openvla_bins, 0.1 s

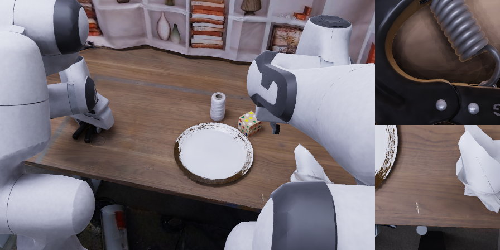R 254 15 810, 1 70 72, 98 12 -14, 78. L -344 4 1218, 0 70 72, 90 31 -29, 55. Camera 897, 0 -69 -72

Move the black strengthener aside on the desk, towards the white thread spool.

128 126 133 128 125 125 255 129 123 122 128 126 126 167
